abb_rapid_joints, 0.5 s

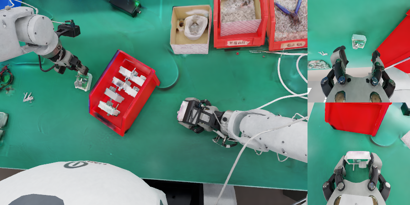R joints -22 -34 -35 -93 -44 -6 -31, 298 -103 33, 27 88 -38, 96 -29 0, 71. L joints -21 -62 57 -76 -44 10 -50, 435 279 101, -10 2 -99, -21 -98 0, 75. Camera 151 -200 850, 21 24 -95, 5 -97 -23
T_ROB_R: MoveAbsJ [-21.9,-34.1,-35.0,-92.7,-44.3,-6.3,-30.7], vmax, fine, tool0;
T_ROB_R: g_MoveTo 70.8;
T_ROB_L: MoveAbsJ [-20.9,-61.8,56.7,-76.2,-44.1,10.3,-50.3], vmax, fine, tool0;
T_ROB_L: g_MoveTo 75.2;

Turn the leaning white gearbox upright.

T_ROB_R: g_MoveTo 29.5;
T_ROB_L: MoveAbsJ [-18.0,-64.1,57.2,-72.4,-41.5,5.2,-51.0], vmax, fine, tool0;
T_ROB_L: g_MoveTo 75.3;
